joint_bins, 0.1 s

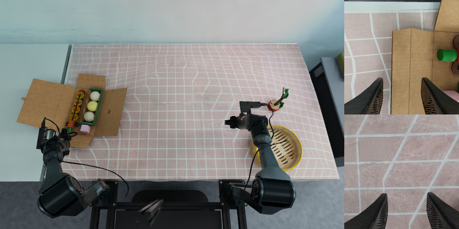R joints -7 82 -50 5 44 -8, 304 -321 106, 31 0 -95, -1 -100 0, 40. L joints 38 79 -37 5 31 -52, 210 481 69, 24 28 -93, 97 -10 22, 40. Camera 6 -21 1016, 35 0 -94, 0 -100 0

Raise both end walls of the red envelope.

128 128 128 128 128 128 103 128 133 132 130 119 126 104
